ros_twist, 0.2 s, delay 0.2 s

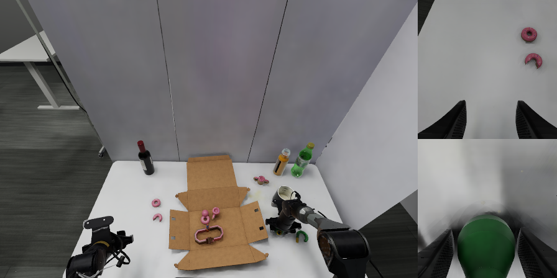R 312 -280 16, -1 0 -100, -12 -99 0, 55. L 194 355 217, 58 15 -80, 24 -97 0, 44. Camera -46 32 945, 71 2 -71, 3 -100 1

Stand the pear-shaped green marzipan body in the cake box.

right_twist: {linear: {x: 0.000, y: 0.000, z: -0.004}, angular: {x: -0.04, y: 0.00, z: 0.00}}
right_gripper: {position: 0.049}
left_twist: {linear: {x: 0.000, y: 0.000, z: 0.000}, angular: {x: 0.00, y: 0.00, z: 0.00}}
left_gripper: {position: 0.043}
